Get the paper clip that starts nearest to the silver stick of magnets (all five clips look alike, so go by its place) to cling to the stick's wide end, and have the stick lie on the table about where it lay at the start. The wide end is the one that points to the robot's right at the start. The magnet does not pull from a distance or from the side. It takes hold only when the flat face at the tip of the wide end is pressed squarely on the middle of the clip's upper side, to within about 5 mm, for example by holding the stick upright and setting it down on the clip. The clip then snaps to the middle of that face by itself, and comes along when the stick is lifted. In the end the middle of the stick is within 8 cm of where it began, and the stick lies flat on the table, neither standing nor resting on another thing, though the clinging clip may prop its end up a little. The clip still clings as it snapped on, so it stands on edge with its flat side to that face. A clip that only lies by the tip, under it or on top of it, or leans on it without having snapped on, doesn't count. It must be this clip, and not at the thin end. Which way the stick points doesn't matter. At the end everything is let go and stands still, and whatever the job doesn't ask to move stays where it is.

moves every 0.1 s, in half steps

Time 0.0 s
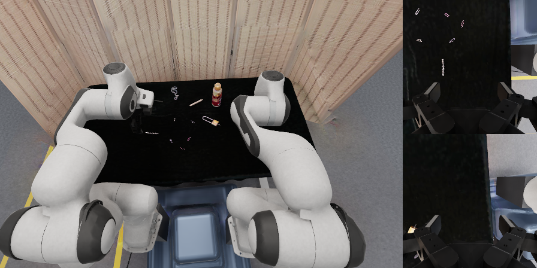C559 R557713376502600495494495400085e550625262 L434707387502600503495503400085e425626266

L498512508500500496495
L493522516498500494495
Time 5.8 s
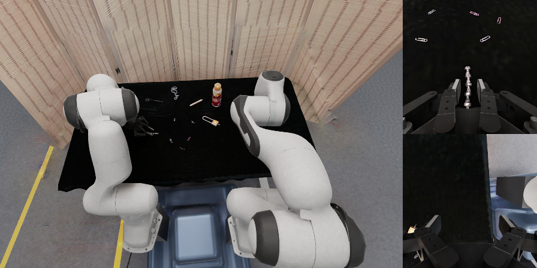C559 R557713376502600495494495400085e550625262 L426778420570570492490499400022e421641360

L498512508504498500474
L498512508504498500482
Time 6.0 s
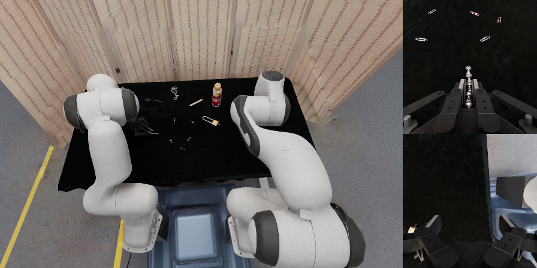C559 R557713376502600495494495400085e550625262 L426778420571570492490499400011e421641360

L500512508502498500489
L500512506502498500489
L500512506502498500489
L500512506
L500512506
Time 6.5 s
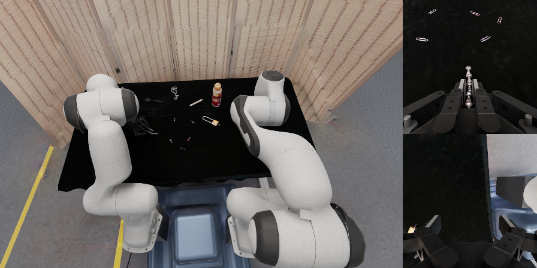C559 R557713376502600495494495400085e550625262 L426778420571570493491499400011e421641360

L500512506
L500512506
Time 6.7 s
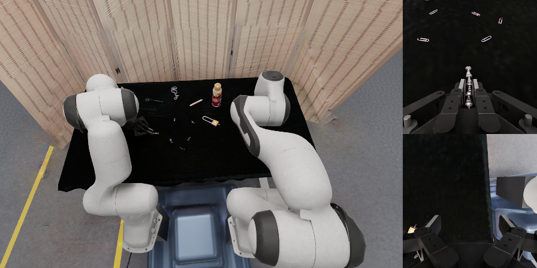C559 R557713376502600495494495400085e550625262 L426778421571570493491499400011e421641360

L500492504
L498472502
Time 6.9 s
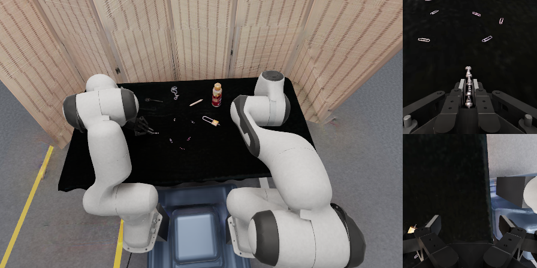C559 R557713376502600495494495400085e550625262 L426778421571570494491500400011e421641360

L502464500501502510490
L506458496501500518490
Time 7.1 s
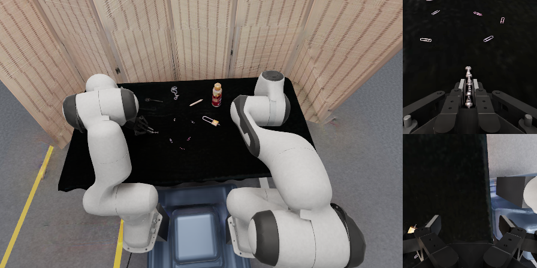C559 R557713376502600495494495400085e550625262 L425777422570571495492501400011e421640360

L515448489502500532490
L526440475499500544490
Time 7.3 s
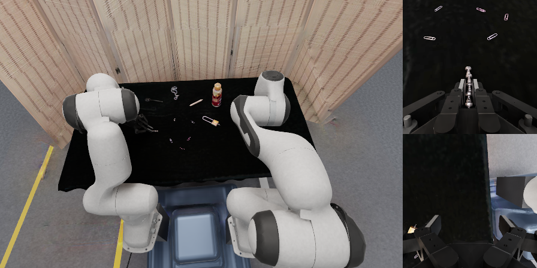C559 R557713376502600495494495400085e550625262 L425776424564576496492501400011e423638357

L534432464499500550490
L539428458501500552490
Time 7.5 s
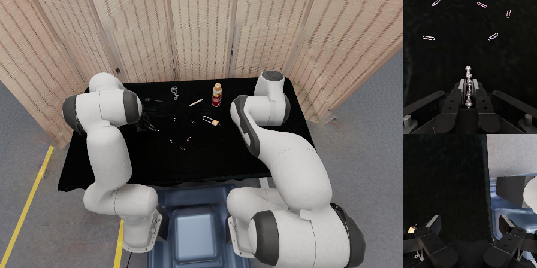C559 R557713376502600495494495400085e550625262 L428773424554584495491500400011e427633352

L539432454501498552490
L535438452503498552490
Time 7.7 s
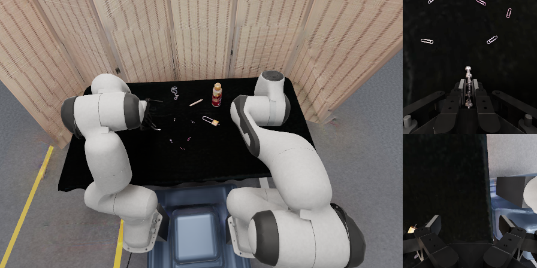C559 R557713376502600495494495400085e550625262 L431769423542591496491500400011e430629345

L535446452503496552490
L535450452503496552490
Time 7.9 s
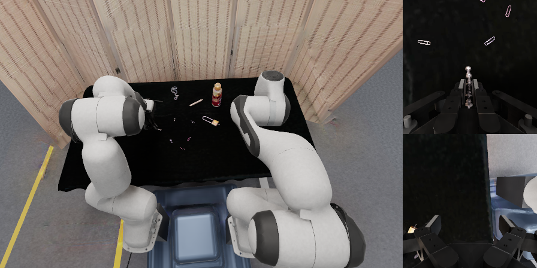C559 R557713376502600495494495400085e550625262 L433766421528596496491499400011e432626339

L537456454505496550490
L537460456505496550490
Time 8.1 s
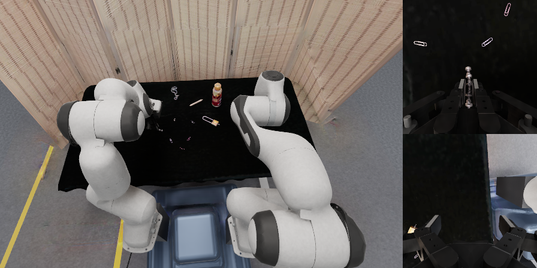C559 R557713376502600495494495400085e550625262 L436764419514599497491498400011e433624335

L537466458505496550490
L536470460507494551490
